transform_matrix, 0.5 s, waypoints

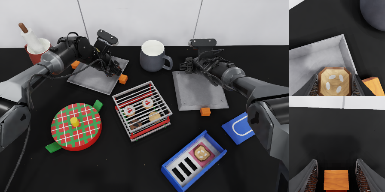R 571 -217 20, 74 5 -67, 7 -100 0, 44. L 537 76 32, 42 -35 -84, -63 -77 1, 41. Camera 16 -37 628, 56 0 -83, 1 -100 0
right matrix: 0.665 0.070 0.743 0.571 0.045 -0.998 0.054 -0.217 0.745 -0.003 -0.667 0.020; gripper: 0.044
left matrix: 0.654 -0.632 0.416 0.537 -0.527 -0.775 -0.349 0.076 0.542 0.009 -0.840 0.032; gripper: 0.041

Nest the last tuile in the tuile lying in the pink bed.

right matrix: 0.665 0.071 0.744 0.571 0.045 -0.998 0.054 -0.217 0.746 -0.003 -0.666 0.020; gripper: 0.045
left matrix: 0.582 -0.728 0.362 0.454 -0.600 -0.685 -0.414 0.015 0.549 0.023 -0.835 0.113; gripper: 0.039
